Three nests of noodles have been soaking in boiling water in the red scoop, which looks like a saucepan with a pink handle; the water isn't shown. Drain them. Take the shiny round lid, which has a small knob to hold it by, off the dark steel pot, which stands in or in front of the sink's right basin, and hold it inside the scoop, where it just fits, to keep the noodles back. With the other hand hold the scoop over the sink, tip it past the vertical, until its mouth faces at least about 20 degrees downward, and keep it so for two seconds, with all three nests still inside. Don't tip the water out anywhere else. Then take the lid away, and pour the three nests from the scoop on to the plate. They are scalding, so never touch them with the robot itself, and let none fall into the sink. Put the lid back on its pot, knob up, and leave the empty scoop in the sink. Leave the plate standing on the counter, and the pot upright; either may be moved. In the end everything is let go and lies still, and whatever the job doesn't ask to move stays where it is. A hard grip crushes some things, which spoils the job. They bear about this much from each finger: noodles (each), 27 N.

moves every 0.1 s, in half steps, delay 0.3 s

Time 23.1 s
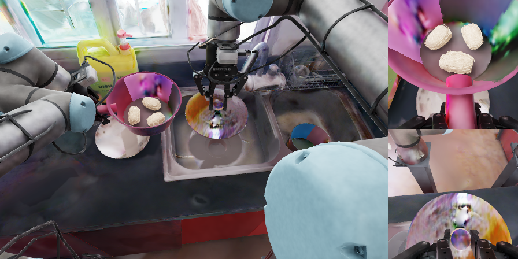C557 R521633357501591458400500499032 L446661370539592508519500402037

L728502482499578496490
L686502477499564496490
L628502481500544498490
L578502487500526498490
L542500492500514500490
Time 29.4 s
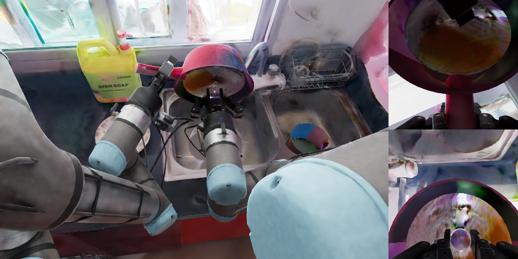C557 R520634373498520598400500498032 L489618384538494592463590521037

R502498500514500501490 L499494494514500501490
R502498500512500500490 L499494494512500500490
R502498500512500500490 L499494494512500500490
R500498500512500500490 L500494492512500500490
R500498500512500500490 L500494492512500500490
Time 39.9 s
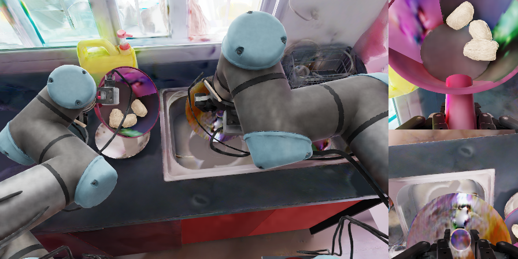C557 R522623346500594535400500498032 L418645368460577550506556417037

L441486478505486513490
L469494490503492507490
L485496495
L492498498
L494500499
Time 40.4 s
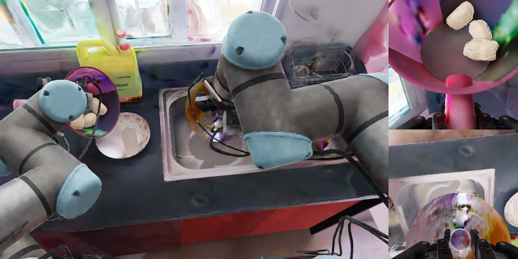C557 R522623347500594535400500498032 L400642362442567545511562422037

hold
hold
hold
hold
hold
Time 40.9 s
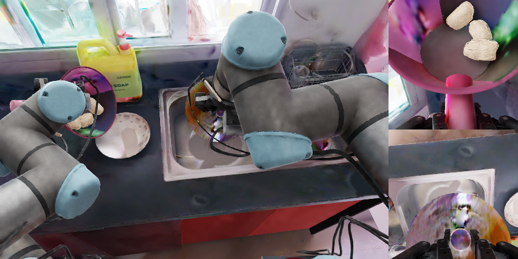C557 R522623347500594535400500498032 L398642361441567545512562422037

hold
L513504498503502507490
L524508495503500515490
L524508495503500515490
L530508492504500519490
L535508491505500524490
L539508490507502526490
L533506490505502524490
L535504491505502524490
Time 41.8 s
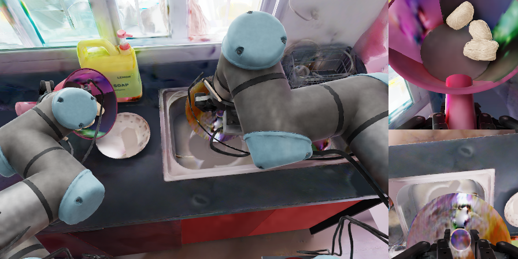C557 R522623347500594535400500498032 L401642361437563546508564423037

L537504491505500524490
L541504490507500526490
L536502493506500522490
L538502492507500524490
L540502492507502524490
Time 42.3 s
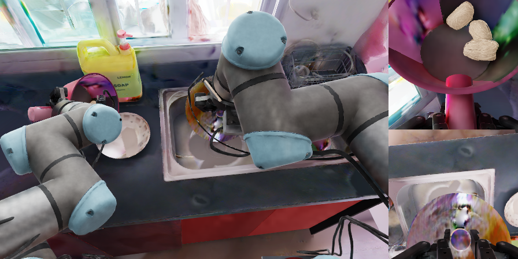C557 R522623347500594535400500498032 L406643359430553548500566425037

L543502490507502526490
L545498491507502526490
L547496489507500526490
L538494492506500522490
L538492492506500522490
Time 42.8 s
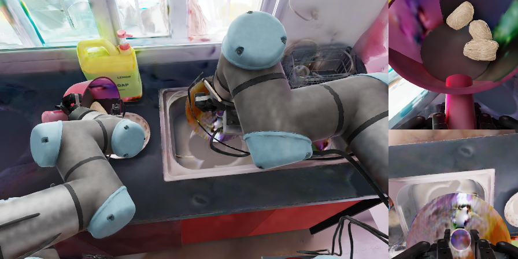C557 R522623347500594535400500498032 L413644358423541549490568428037

L538492492506500522490
L541492490505500524490
L541490488505500524490
L543490488505500524490
L543490488507500524490
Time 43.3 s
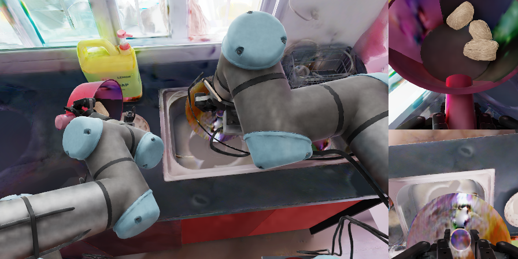C557 R522623347500594535400500498032 L418643356419530550482569430037

L543492488507500524490
L543492488507500526490
L541492490507500526490
L539492490505500526490
L537492491505500524490
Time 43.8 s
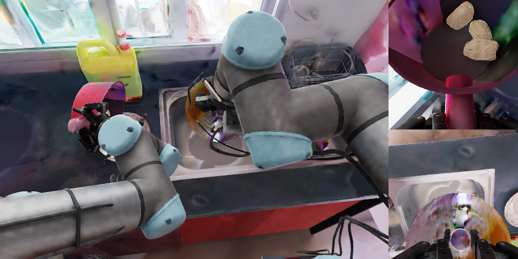C557 R522623347500594535400500498032 L425642355416518551473568432037

L535492491505500524490
L528488492506500522490
L522484494506500522490
L509480498505500517490
L500476500503500515490
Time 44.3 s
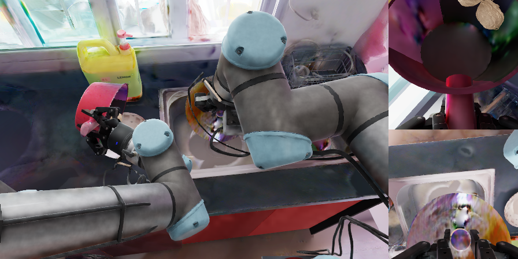C557 R522623347500594535400500498032 L430641354415507551466567434037

L489470502502500509490
L483464505501500506490
L478452506
L478440506
L472426507499500496490
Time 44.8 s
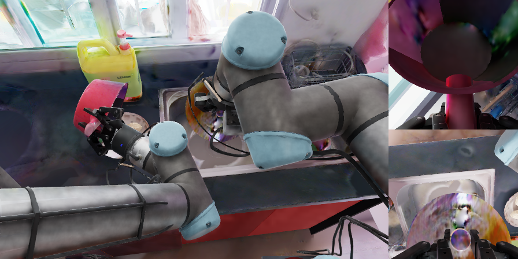C557 R522623347500594535400500498032 L431639353414499552460565435037

L468412508500500492490
L456400505496500481490
L446390503493500472490
L441380498490500461490
L438374495489500453490
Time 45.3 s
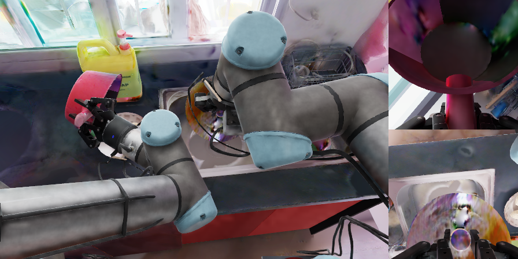C557 R522623347500594535400500498032 L427628354414500552461565435037

L444368493488502449490
L449364492487502446490
L457364489487502442490
L464368486486502440490
L474400488489500453490
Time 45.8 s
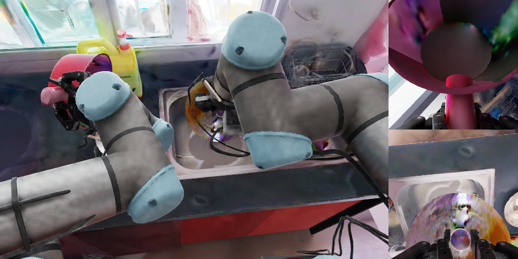C557 R522623347500594535400500498032 L419610354417522551476568431037

L482432490492500468490
L489460494496500481490
L495480497498500491490
L496490497
L498494498
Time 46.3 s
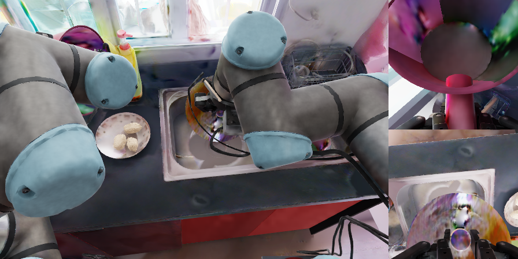C557 R522623347500594535400500498032 L414595353425544549492568427037

hold
hold
hold
hold
hold
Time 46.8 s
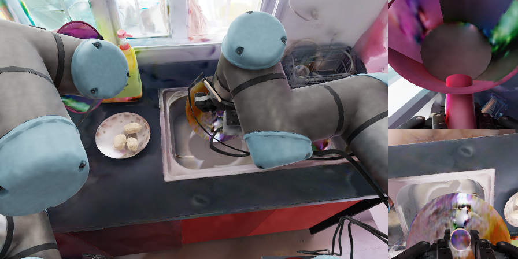C557 R522623347500594535400500498032 L414593353426546549494568427037

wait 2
R506504509496500499490
R525516536491502494490
R558536575482502488490
R603560617471504482490
R652590656460506477490
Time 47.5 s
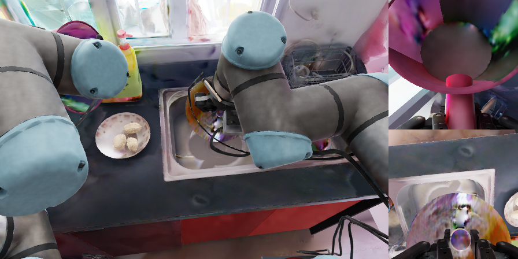C557 R522623347500594534400501498032 L414593352426546549494568427037

R633578629467504483490
R673604644459506483490
R717632647450506486490
R682610617457504489490
R727640616448504493490
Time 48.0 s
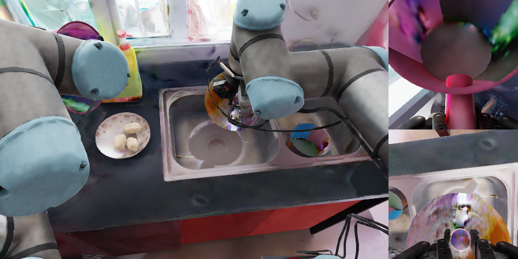C557 R539633365509598519400510500032 L414593353426545549494568427037

R674608579462502496490
R717638575453502501490
R667608551465502503490
R713640546456502507490
R743666529452504513490
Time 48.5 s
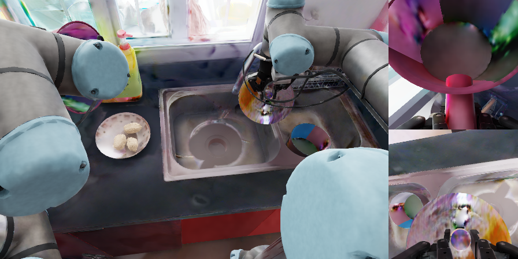C557 R566650382514599497401514499032 L414593353426545549493568427037

R701638517461504512490
R715652499460504516490
R706652483461504519490
R691644474465502519490
R655620473472502517490
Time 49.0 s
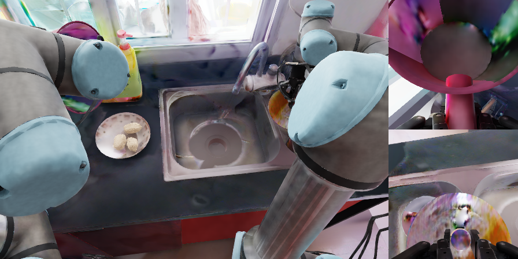C557 R600673389510596473400509498032 L414593353426545549493568427037

R605582477481502512490
R562550484488500508490
R533526490493500505490
R515512495
R507506497
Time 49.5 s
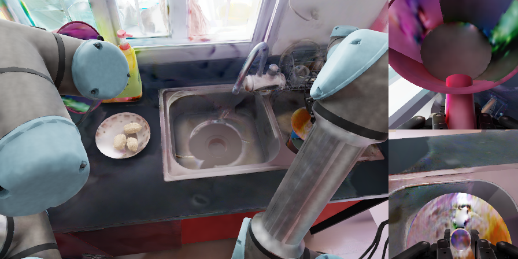C557 R622690386502592460400501498032 L414593353426545549493568427037

R504504499
hold
hold
hold
hold
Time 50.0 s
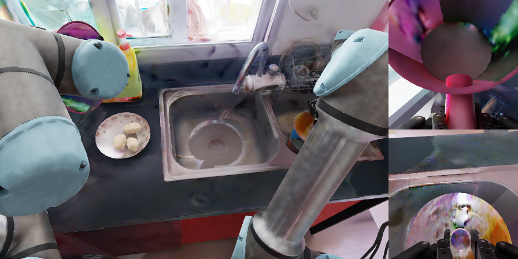C557 R625692385500591458400500498032 L414593353426545549494568427037

hold
L502504500
L507510504500498498490
L517520506499498494490
L533534511498496489490
L546550514499494485490
L560566518498492481490
L573582523497490477490
L587596526495488473490
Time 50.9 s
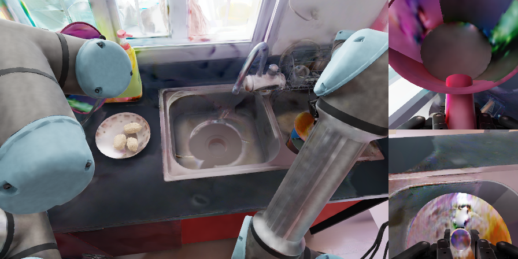C557 R626692385500591458400500498032 L416596353426548548497568427037

L598610528496486471490
L612624533495486466490
L621636535495484462490
L631648537494486460490
L639656539493486456490
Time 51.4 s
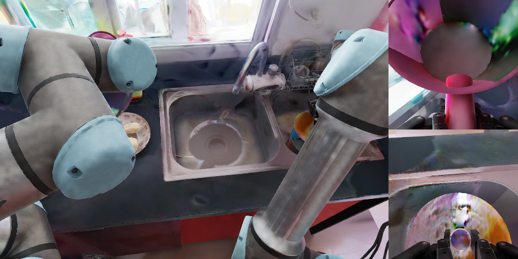C557 R625692385500591458400500498032 L427607357430557543509567426037

L645664540493486454490
L651670541494488452490
L655674540492488449490
L657676540492490447490
L657678538493492445490
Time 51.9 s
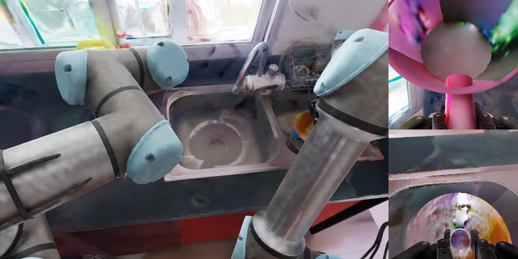C557 R625692385500591458400500498032 L447629362441572536528560426037

L656674536493492445490
L654670536493494445490
L650664533493496445490
L645658530495498446490
L640650525495500446490
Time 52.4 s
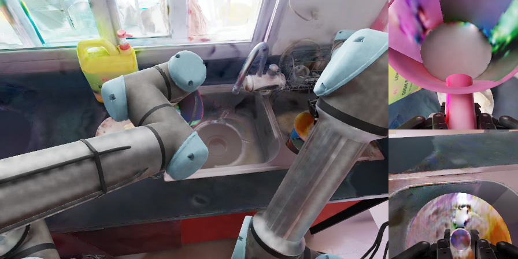C557 R625692385500591458400500498032 L473658369464588530549545426037

L632640521495502446490
L623630517496504448490
L614618513496504450490
L604606509497506453490
L595594505499506455490
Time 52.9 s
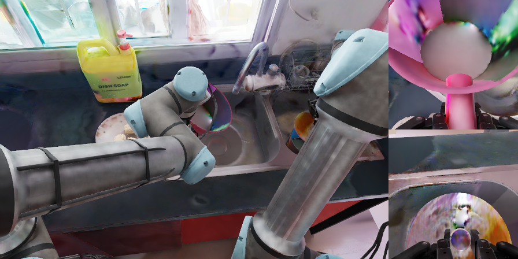C557 R625692385500591458400500498032 L493678373488595528560529425037

L586584501499506457490
L574572497500508461490
L564562495499508465490
L554552495500508469490
L544544493499506473490
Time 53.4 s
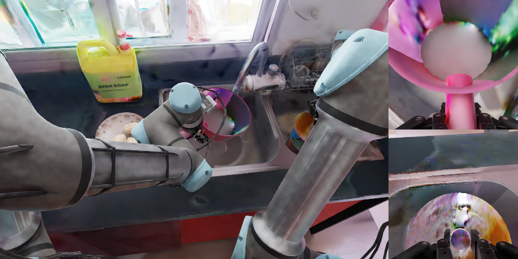C557 R625692385500591458400500498032 L510695374515595526563511423037

L536536493501506478490
L526528493502504482490
L518520493500504488490
L511514496500502492490
L505508497
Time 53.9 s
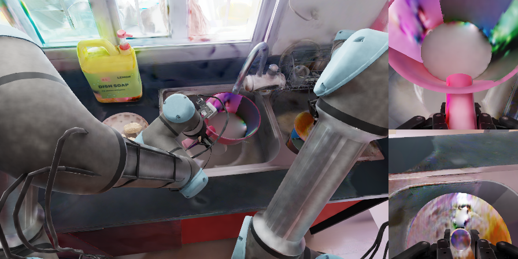C557 R625692385500591458400500498032 L517702374530592526561502421037

L502506498
L500504498
L498504498
hold
hold
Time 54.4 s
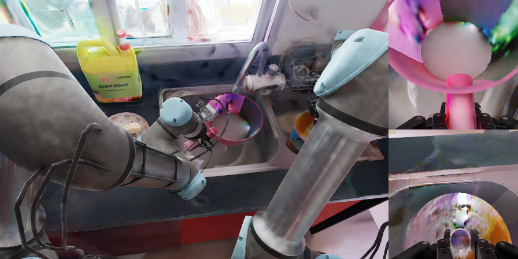C557 R625692385500591458400500498032 L519703373533591525561500420037

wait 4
R500506498 L504510503
R501512496 L505522503
R499520494 L507534506
R500524492 L509540506
R500528492 L509542506
